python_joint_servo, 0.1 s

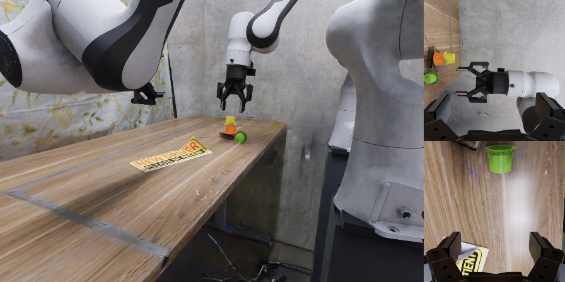R joints -24 -7 46 -150 17 149 59, 420 -82 152, 7 9 -99, -99 11 -6, 68. L joints 65 29 -38 -119 -56 86 4, 494 254 270, 2 -100 -3, 1 -3 100, 85. Camera 119 753 254, 41 -88 -25, -91 -42 0
right.servo_j([-0.415, -0.123, 0.797, -2.617, 0.301, 2.607, 1.023])
right.gripper.move(0.068)
left.servo_j([1.129, 0.507, -0.663, -2.079, -0.973, 1.508, 0.072])
left.gripper.move(0.085)

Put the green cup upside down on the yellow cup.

right.servo_j([-0.497, 0.051, 0.897, -2.533, -0.278, 2.509, 1.523])
left.servo_j([1.118, 0.551, -0.649, -2.045, -0.961, 1.489, 0.074])
